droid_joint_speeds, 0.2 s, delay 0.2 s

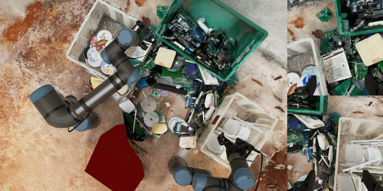R joints -73 -54 -112 -79 83 15, 369 -446 424, 47 1 -88, 0 -100 -1, 88. L joints 65 -81 80 -105 -83 -9, 639 266 381, 32 -3 -95, -26 -96 -6, 88. Camera 324 57 1482, 3 3 -100, 46 -89 -1

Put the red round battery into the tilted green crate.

[0.00, 0.00, 0.00, 0.00, 0.00, 0.00, 0.00, 0.41, -0.69, 1.00, -0.04, -0.10, 0.30, 0.01]
